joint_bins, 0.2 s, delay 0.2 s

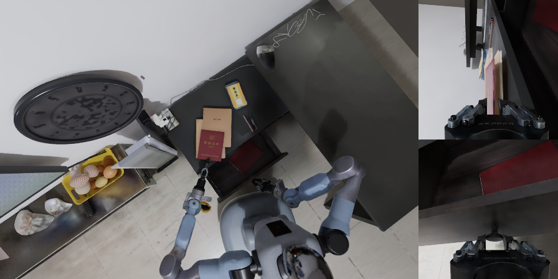R joints -156 -53 62 125 111 32 31, 298 -24 -99, 42 51 -75, 33 -86 -39, 30. L joints 52 -20 21 -100 32 -2 -30, 504 227 34, 83 -54 -11, -11 4 -99, 19. Camera 453 226 1518, 11 -2 -99, -26 -97 -1

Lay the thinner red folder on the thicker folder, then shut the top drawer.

128 128 128 128 128 128 128 0 128 128 128 129 129 127 128 0
